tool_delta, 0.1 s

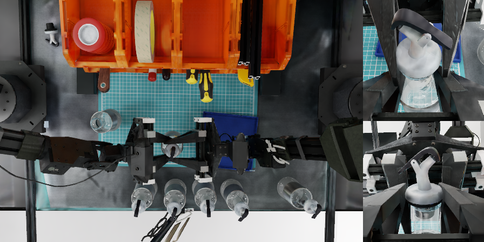R -21 704 -115, -97 -24 0, -1 2 100, 31. L -20 741 -114, 85 53 0, -1 1 -100, 26. Camera 866, 0 100 -7, 100 0 0

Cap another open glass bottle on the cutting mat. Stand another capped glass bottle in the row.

R499501500500500500516 L500500500500500500487
